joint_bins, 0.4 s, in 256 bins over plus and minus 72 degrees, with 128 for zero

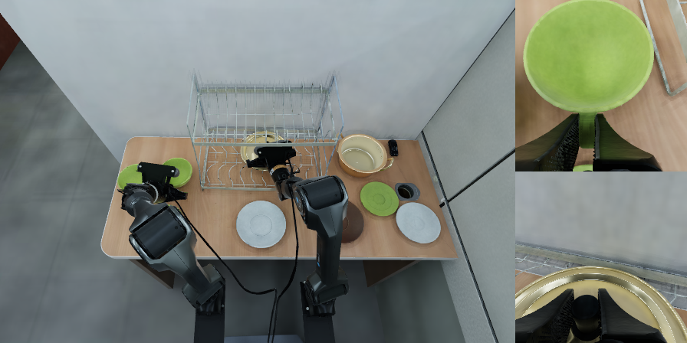R joints 16 114 -45 2 -45 0, 465 1 83, 91 29 -31, 30 -95 -1, 22. L joints 41 94 -45 -46 34 86, 304 307 55, 52 -10 -85, -15 -99 3, 15. Camera -141 29 936, 51 -1 -86, 1 -100 1

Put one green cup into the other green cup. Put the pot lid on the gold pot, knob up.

128 121 137 128 126 128 4 128 123 122 136 137 117 0
